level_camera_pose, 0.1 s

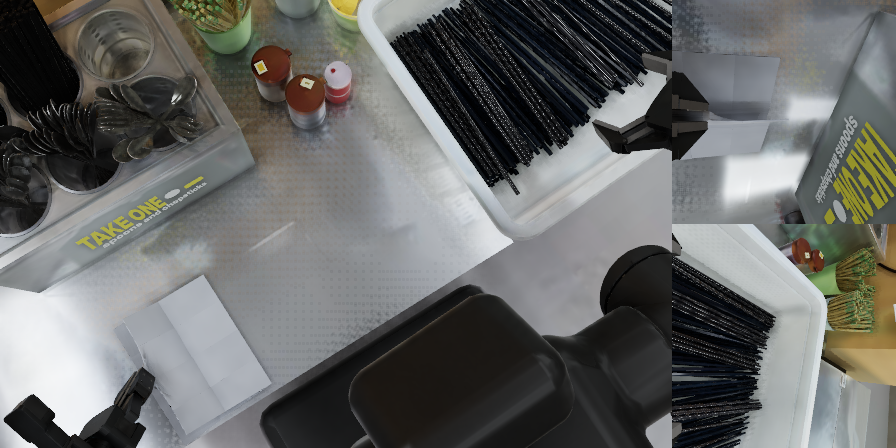R 364 1069 343, -66 58 48, 60 2 80, 107. L -279 1213 -43, 24 68 70, 68 -63 37, 9. Camera 1302, 0 99 15, 100 0 0
R591767336434558548560502580107 L430803239524568570568437537009

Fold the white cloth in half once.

L427809238525567570567436537000
